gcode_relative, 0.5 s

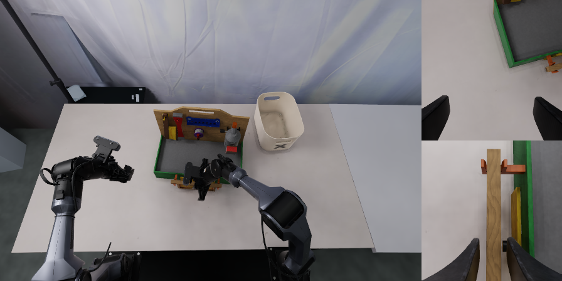R 292 35 76, 4 42 -91, 99 -10 0, 27. L 297 290 249, 40 -16 -90, -38 -92 -1, 87. Camera -7 -1 988, 48 -3 -88, -2 -100 2

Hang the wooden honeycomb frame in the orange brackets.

T1 G91 G1 X1.0 Y-19.3 Z57.2 A0.1 B0.1 C-1.9 S60.2
T2 G91 G1 X0.0 Y0.0 Z0.0 A0.0 B0.0 C0.0 S88.4
